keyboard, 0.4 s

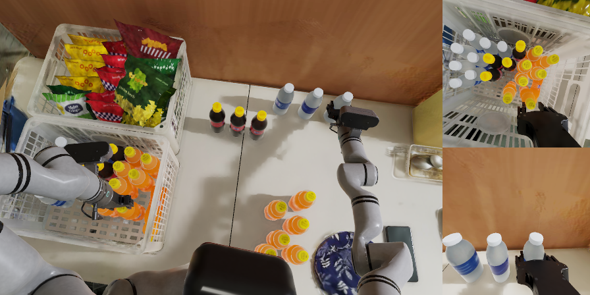R 394 908 427, 15 53 83, 98 0 -18, 53. L -270 809 92, 0 100 -7, 100 0 8, 42. Camera 1008, 0 95 30, 100 0 0

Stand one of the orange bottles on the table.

R> x40 L> f11 s1
